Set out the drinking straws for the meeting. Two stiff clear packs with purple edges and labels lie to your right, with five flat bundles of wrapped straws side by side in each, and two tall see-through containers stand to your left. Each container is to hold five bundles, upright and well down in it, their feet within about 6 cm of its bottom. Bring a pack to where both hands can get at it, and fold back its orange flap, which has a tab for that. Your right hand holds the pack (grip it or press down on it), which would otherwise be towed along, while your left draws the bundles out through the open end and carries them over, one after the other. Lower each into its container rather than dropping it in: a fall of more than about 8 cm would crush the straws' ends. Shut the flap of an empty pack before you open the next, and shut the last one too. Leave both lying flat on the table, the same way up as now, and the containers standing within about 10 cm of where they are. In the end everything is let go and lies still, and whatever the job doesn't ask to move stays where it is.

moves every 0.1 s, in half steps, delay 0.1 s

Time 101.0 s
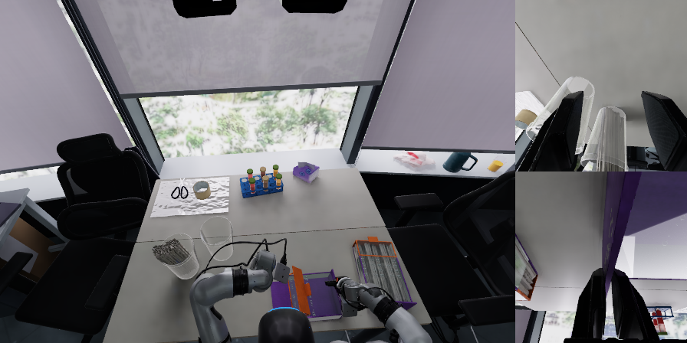C546 R565740329496589546400499494004e589681274 L494708328486597522473517405047e464660300

R508500500 L569508483487480474505
R508500500 L574508484486480472500
R508500500 L570506485487482474500
R508500500 L570504488487480474505
R508500500 L574504487487480474500e539518510
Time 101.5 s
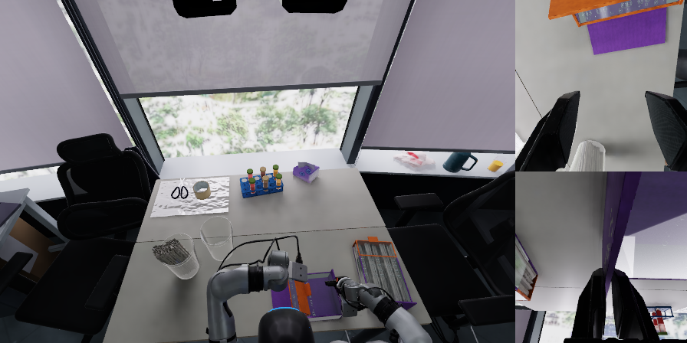C546 R565740329496589546400499494004e589681274 L510711323502600510487510401053e474663304

R508500500 L571504486488482475500e539516508
R508500500 L569510486488482475500
R508500500 L570518488488482475500
R508500500 L570520488487484477500
R508500500 L544506495494488484500
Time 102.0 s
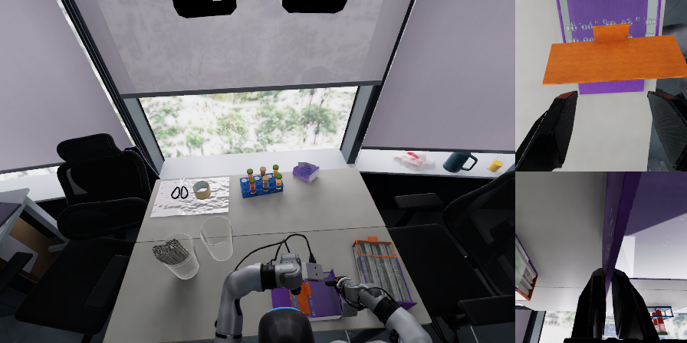C546 R565740329496589546400499494004e589681274 L526715319518598501500501400056e483670307

R508500500 L527512503498492491500
R508500500 L518524505
R508500500 L520532501
R508500500 L517524504e510504499
R508500500 L512518508e506496497
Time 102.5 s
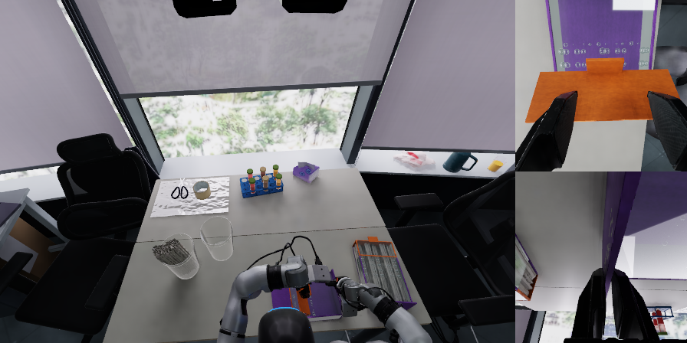C546 R565740329496589546400499494004e589681274 L533720319523597499504498400056e488676307

R508500500 L510516502
R508500500 L507516502
R508500500 L507514502
R508500500 L506514503
R508500500 L508514503e503492497
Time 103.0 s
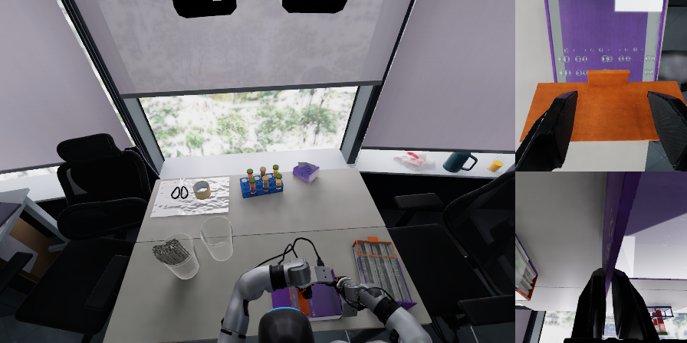C546 R565740329496589546400499494004e589681274 L535724319523597499504498400056e489677307

R508500500 L506510503e500486497
R508500500 L501504501
R508500500 L498500504
R508500500 L496498504
R508500500 L497496506
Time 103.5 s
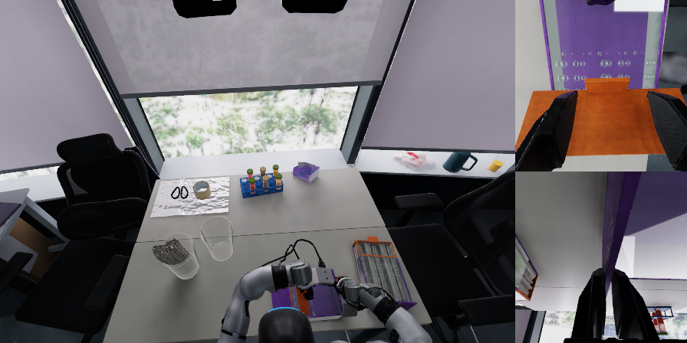C546 R565740329496589546400499494004e589681274 L536726319523597499504498400056e490676307

R508500500 L497496506
R508500500 L497498503
R508500500
R508500500
R508500500
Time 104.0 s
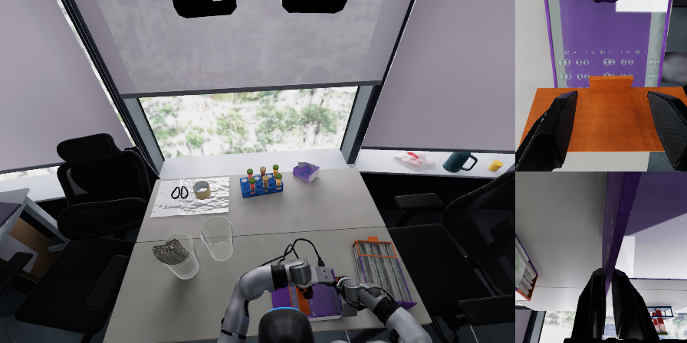C546 R565740329496589546400499494004e589681274 L536725320523597500505499400056e490676307

R508500500
R508500500
R508500500
R508500500
R508500500 L504512502500498500500
R508500500 L507526502
R508500500 L510536502
R508500500 L514538503500498497500
R508500500 L510524505500498497473
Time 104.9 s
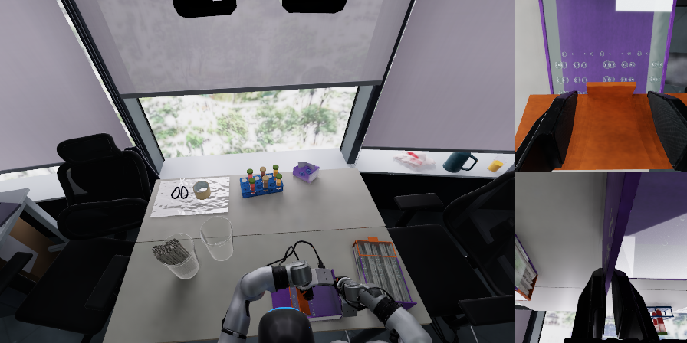C546 R565740329496589546400499494004e589681274 L537729319523597500505498400056e490678307

R508500500 L504512504501498499473e503500500
R508500500 L501502504501498499483e501492499
R508500500 L501502501500498500490
R508500500 L501502501500500500490
R508500500 L501502501500500500490
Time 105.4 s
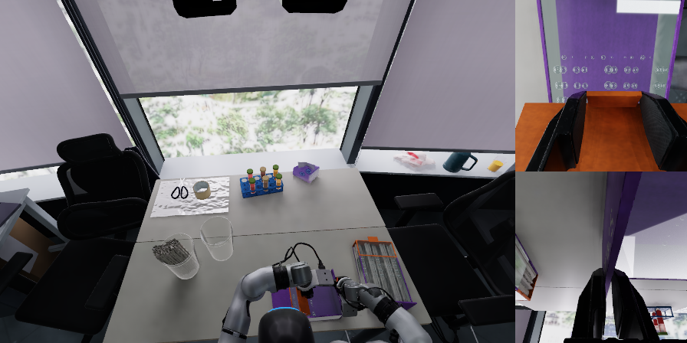C546 R565740329496589546400499494004e589681274 L538731320524597500506499400040e490679307

R508500500 L483486499
R508500500 L465470500
R508500500 L439462496500500497490
R508500500 L423464492502498496490
R508500500 L431474492
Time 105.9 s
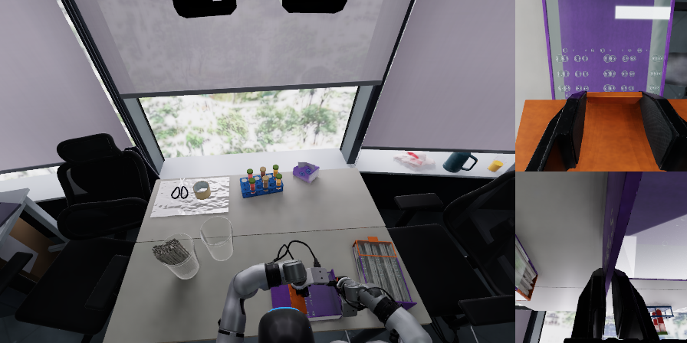C546 R565740329496589546400499494004e589681274 L533727320528596500505498400040e484677308

R510500499 L424490494501498499490e422480498
R511500501 L418504493e413480490
R510500499 L423510492499500499490
R511500501 L425530492500500500490
R510500499 L423546492
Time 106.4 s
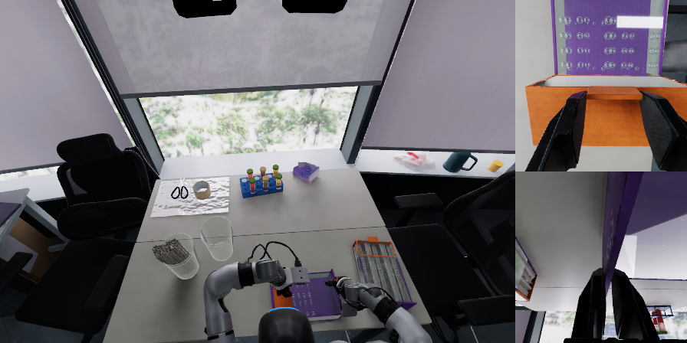C546 R565740329495588546400498494004e589681274 L519724319534594501505499400040e466675308

R511500501 L428548492498500504490
R511500501 L439558496
R511500501 L453564496500502503490
R511500501 L463560498
R507500499 L483548496
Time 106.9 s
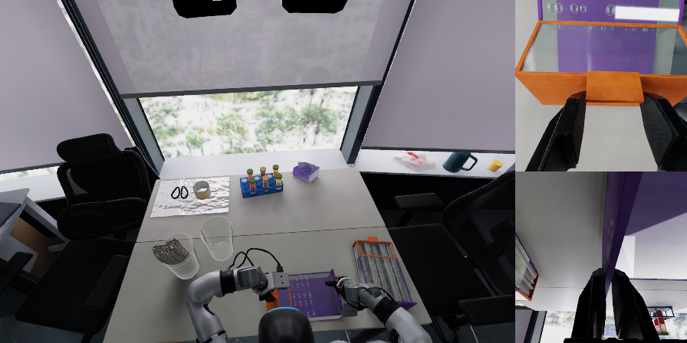C546 R565740329497589546400499494004e589681274 L505734318533594500507497400040e453681305

R506500500 L492542497
R506500500 L496538498
L500530497
L504522499
L506520497
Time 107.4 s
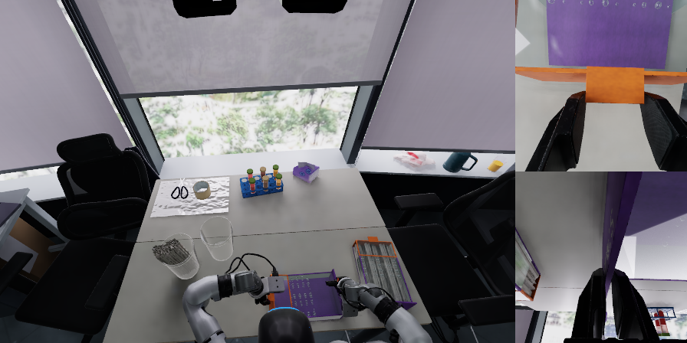C546 R566740329497589546400500495004e589681274 L501743318532595500508497400040e450686304

L509518498
L509518498
L509518498
L510516496
L510510496
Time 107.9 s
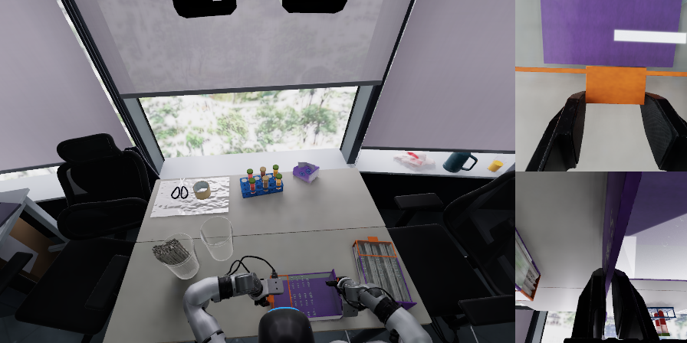C546 R566740329497589546400500495004e589681274 L501747318532595500507498400040e450688304

L511504498
L511500498
L510500496
L510500496
L510500496
L510500496
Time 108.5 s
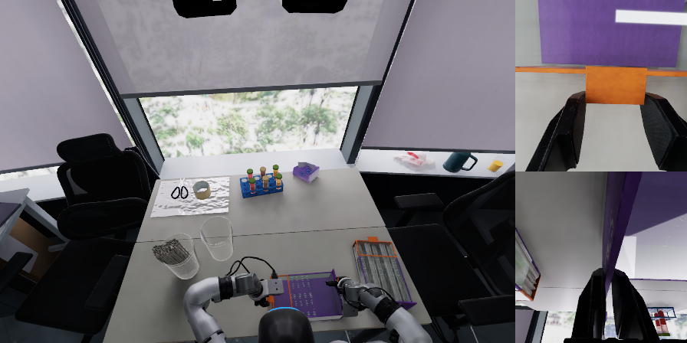C546 R566740329497589546400500495004e589681274 L501748318532595500507498400040e450688304

L509498498
L507498499
L506498500
L506498500
L504498499
L504498499
L503498500
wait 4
L503498500501500499517
L503498500501500499517
L494502500500498503513
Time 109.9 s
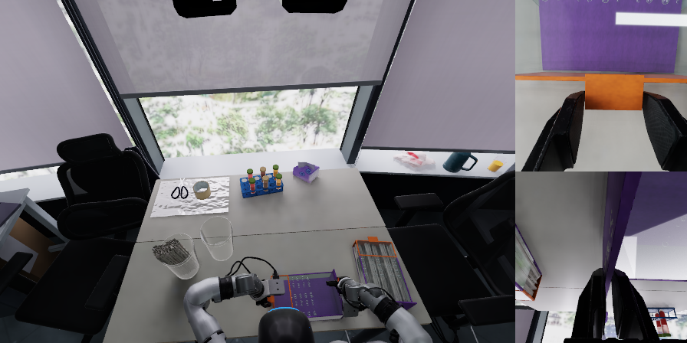C546 R567740329498589546400500495004e589681274 L504747318536593501505499400048e450689304

L479508503500494508500
L483506502498496507500
L489504499
L493504498
L489472499
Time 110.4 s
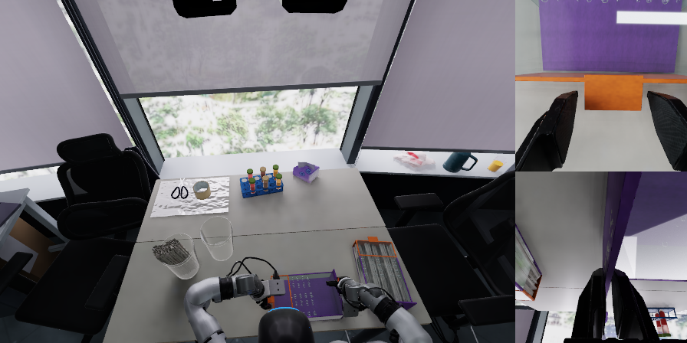C546 R567740329498589546400500495004e589681274 L503747318534594501506499400055e450688304

L484442501
L484434501500502500500
L489430494499506499500
L485428495499506499500
L487432498
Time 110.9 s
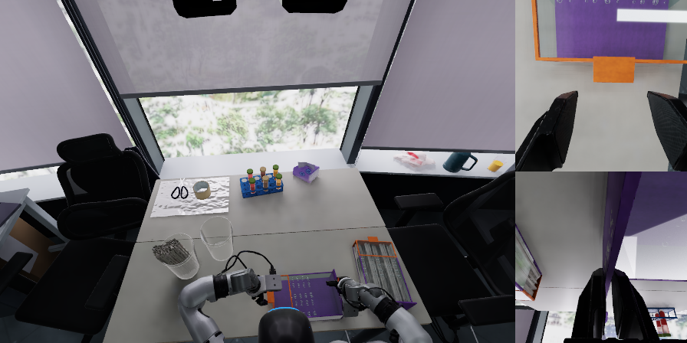C546 R567740329498589546400500495004e589681274 L499736319533594501506499400055e448681302

R499486501500500506497 L494462497
R499474501501500510497 L500486497
R483464526501514513497 L500496500
R465456559505528514496 L501496501
R462458565511524515496 L503496503
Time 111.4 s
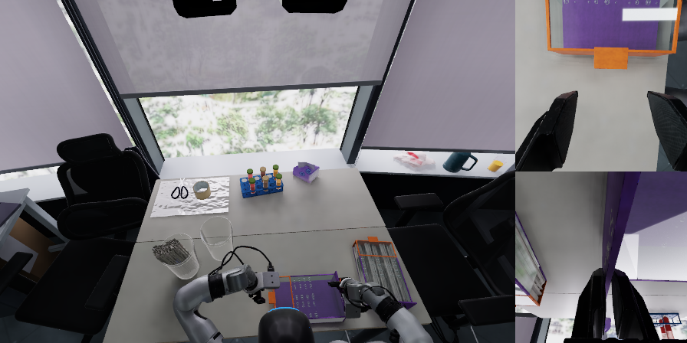C546 R567739329498591542400499499004e588681275 L497730318533594500504498400055e447677300

R470464568511530509496 L503496503
R471472575511536503497 L503496503
R449472592512544508497
R462472592511548503496
R465474589511550503496
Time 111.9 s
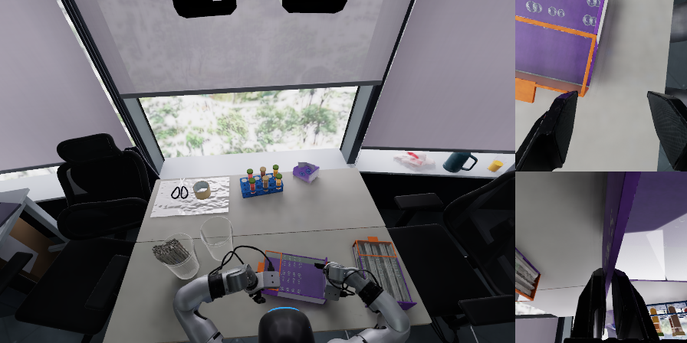C546 R558737342506590542402497521004e583692289 L498729318534594500504499400055e447677300

R463474587511550503496
R463470590511550503496
R465468589511548503497
R480468567513536505497
R483468559514532503497
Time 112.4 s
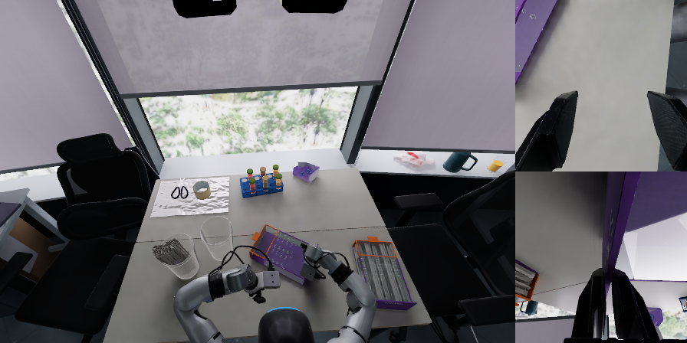C546 R549738357520591537413499550004e569697304 L498729318534594500504499400055e447677300

R480464556514528503497e449468530
R466462561514526506496e438464532
R481466550513524505497
R486482535511514506497
R490484525513508505496
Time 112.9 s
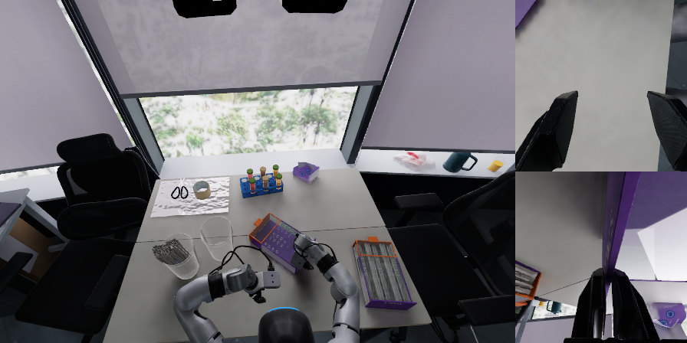C546 R547739364528590534423500564004e558695310 L498729318534594500504499400055e447677300

R490480522513504505497
R489484521510502502497
R489488518507500502497
R488492516506500500496
R490496512503500497496
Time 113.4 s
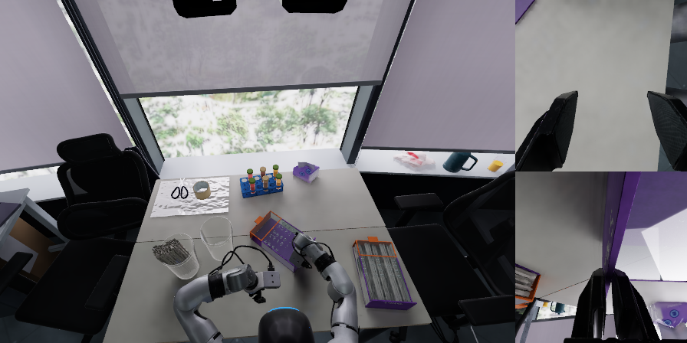C546 R546740366529590534425500566004e556695310 L498729318534594500504499400055e447677300

R491500511502500496497
R491498508
R493498507
R491498505
R491498505
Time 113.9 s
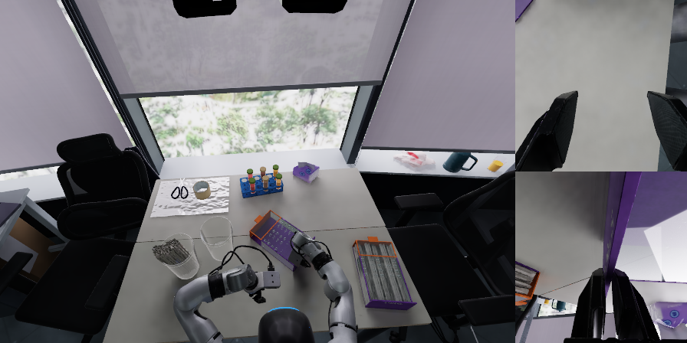C546 R546740366531589533425502566005e553694311 L498729318534594500504499400055e447677300

R491498505
R491498505
R491498505
R491498505
R491498505
R491498505
R491498505
R491498505
R491498505
R491498505503498500526
R491498505503498500526
R491490508504500502519
R488486511507500505500
R488486511507498505500
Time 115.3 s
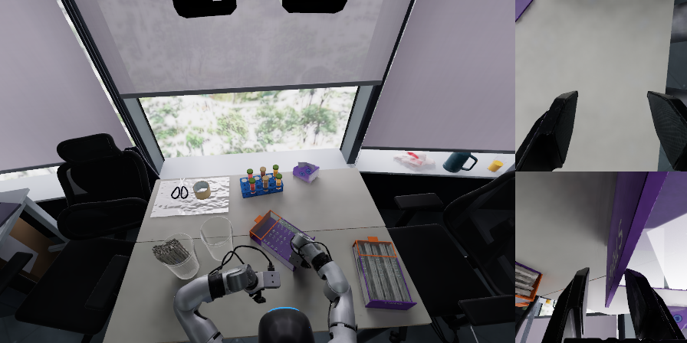C546 R547741366533589532425504566029e553695311 L498729318534594500504499400055e447677300

R491486508506498503500
R495488507
R501444501
R506402497503504500500
R525414477501510501500
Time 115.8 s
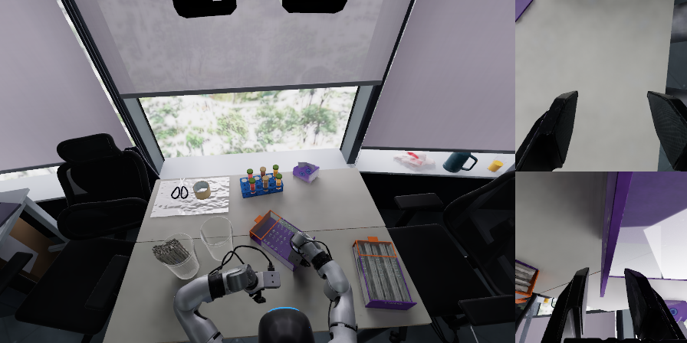C546 R546736367532589534425501566029e554693311 L498729318534594500504499400055e447677300

R544454460499516501500
R556482452499522501500
R553492449499522501500e562486470
R556500449500522503500e561482466
R562508443499524501500
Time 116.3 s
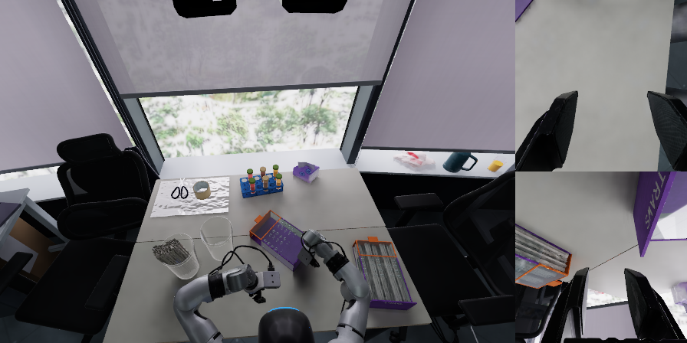C546 R558726359536588530435501576029e565689307 L498729318534594500504499400055e447677300

R533508465499514501500
R537508464499514501505
R549506458500518500505
R565506446500524500500e543478458
R538506465499516501500e524476473
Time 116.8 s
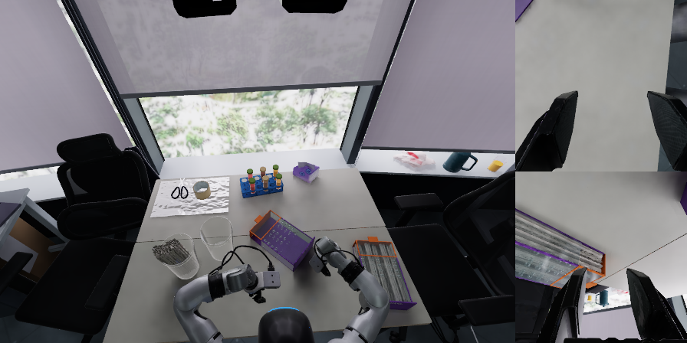C546 R569727350540588524447501585033e575686300 L498729318534594500504499400055e447677300

R540508464499516501500
R547512460499520501500
R568508449500526500500
R566508448499524501500
R566506448499524501500
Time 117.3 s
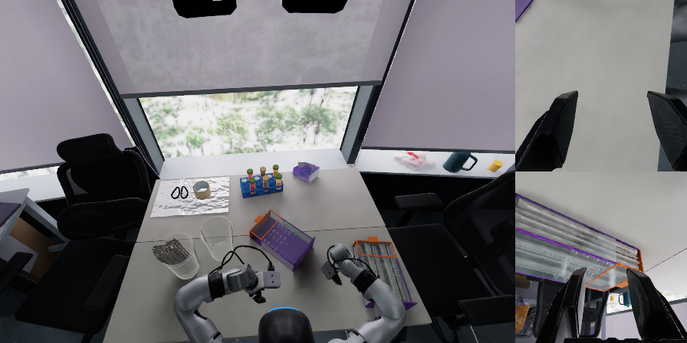C546 R581728340544588517461501592033e582683292 L498729318534594500504499400055e447677300

R566506448500524500500
R541506468500516500500e511484471
R544506465500518500506e508482471
R553510457497520500506
R572514440497528500500
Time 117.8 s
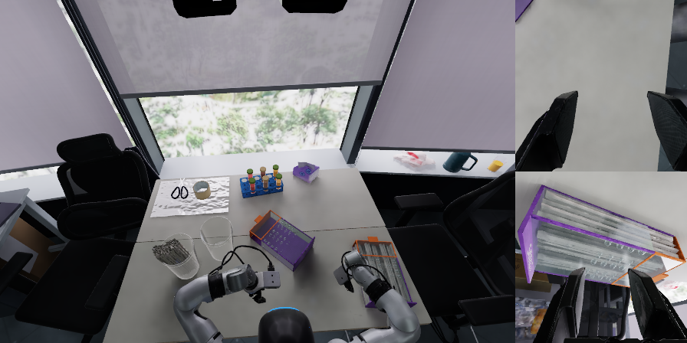C546 R592728332545588512474500597037e585679284 L498729318534594500504499400055e447677300

R569510445497526500500
R569508445497526500500
R566508448497522500500
R549508461497516500500
R541506468497514500500
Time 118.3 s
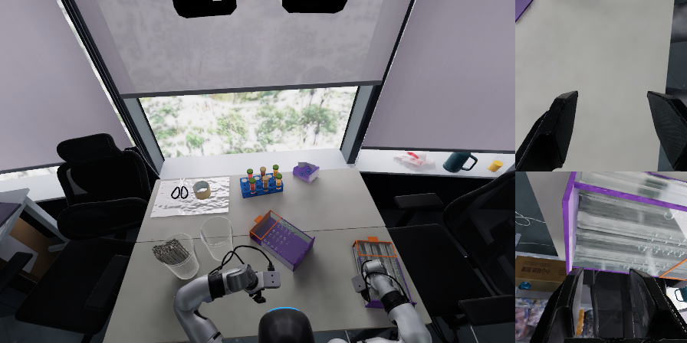C546 R606729321546589503493501600039e588677275 L498729318534594500504499400055e447677300

R537506472499514499500
R538504468499514499500
R534506472499512499500
R529504476497510500500
R525504477497508500500
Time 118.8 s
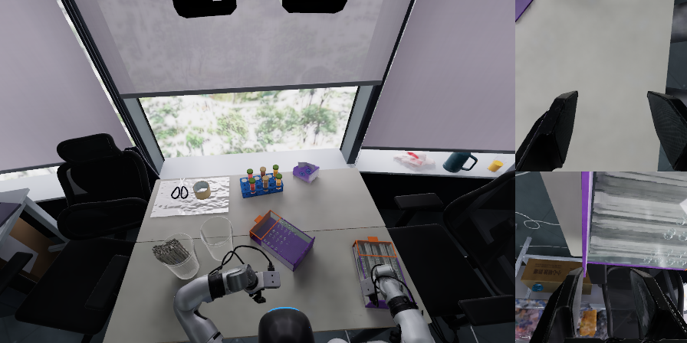C546 R612730316546589500501500600039e588677272 L498729318534594500504499400055e447677300

R524504478497508500500
R522504480496508498500
R521504481496508498500
R521502481497508497500
R516504482499506499500
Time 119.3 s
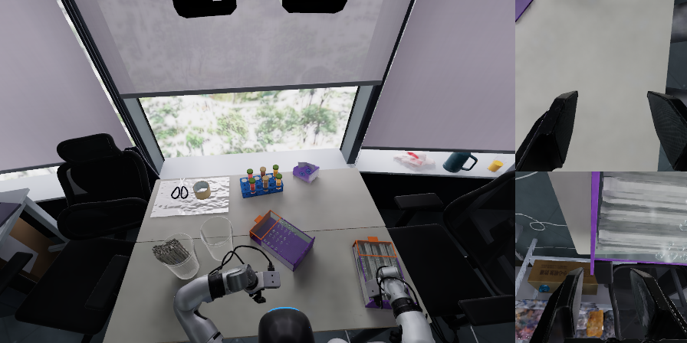C546 R615730314546589497505501600039e588677271 L498729318534594500504499400055e447677300

R512502486
R509502489
R508502490
R508502490
R509502489
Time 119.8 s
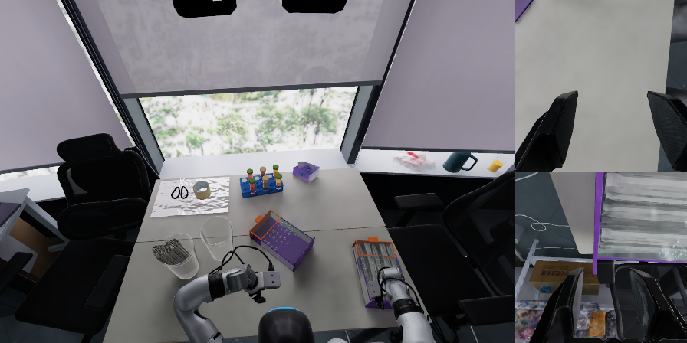C546 R616730313546589497506500600039e588677271 L498729318534594500504499400055e447677300

R507500493
R504500499
hold
hold
hold
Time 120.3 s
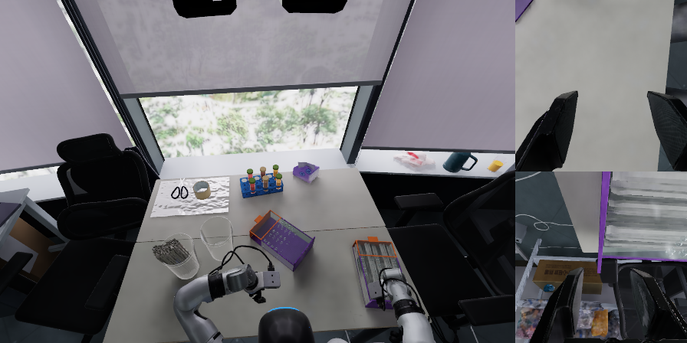C546 R617730312546588496508501600039e588677271 L498729318534594500504499400055e447677300

hold
R501514499
R506528495
R508538490
R509540489
R509540489500504500500
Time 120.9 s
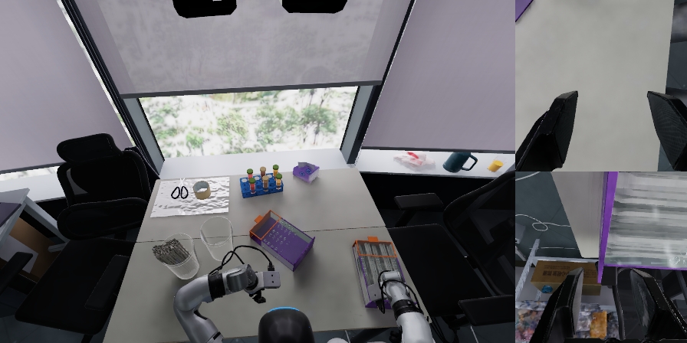C546 R618735312546589496506501600039e588677271 L498729318534594500504499400055e447677300

R510540491
R507526493500504500461
R506512495499502499461
R503502494499502499475
R502502496499502499495
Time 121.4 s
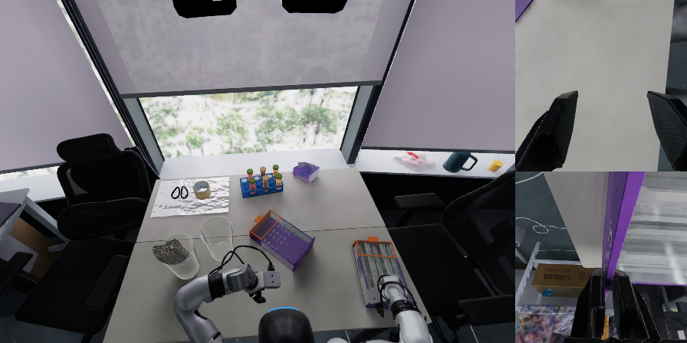C546 R619740311546589496508501600005e588679273 L498729318534594500504499400055e447677300

R502502496
R502502496
R502502496
R500500503500484500496
R497498508500468500496
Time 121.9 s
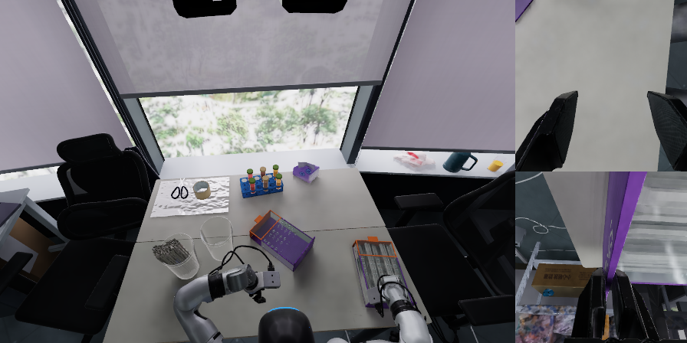C546 R619740311546589496507501600005e588678272 L498729318534594500504499400055e447677300

R492498512497454500496
R488496516497450500496
R487496515499448501496
R484496512499448501496
R481498512499448501496
